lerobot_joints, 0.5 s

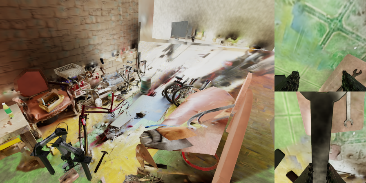R joints 82 156 45 19 -4 -55, 25 -59 212, -5 -3 -100, 68 73 -6, 18. L joints -43 163 54 19 -1 -38, 180 109 182, -1 0 -100, -8 -100 0, 52. Camera -818 -1054 2013, 84 11 -53, 13 -99 0
{"right_j1.pos": 82.1, "right_j2.pos": 156.0, "right_j3.pos": 45.3, "right_j4.pos": 19.1, "right_j5.pos": -3.7, "right_j6.pos": -55.4, "right_grip.pos": 19, "left_j1.pos": -43.0, "left_j2.pos": 163.1, "left_j3.pos": 53.8, "left_j4.pos": 19.2, "left_j5.pos": -0.5, "left_j6.pos": -38.1, "left_grip.pos": 55}

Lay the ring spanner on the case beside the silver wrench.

{"right_j1.pos": 93.1, "right_j2.pos": 171.9, "right_j3.pos": 61.2, "right_j4.pos": 21.6, "right_j5.pos": -1.9, "right_j6.pos": -49.4, "right_grip.pos": 0, "left_j1.pos": -43.0, "left_j2.pos": 163.1, "left_j3.pos": 53.8, "left_j4.pos": 19.2, "left_j5.pos": -0.5, "left_j6.pos": -38.1, "left_grip.pos": 55}
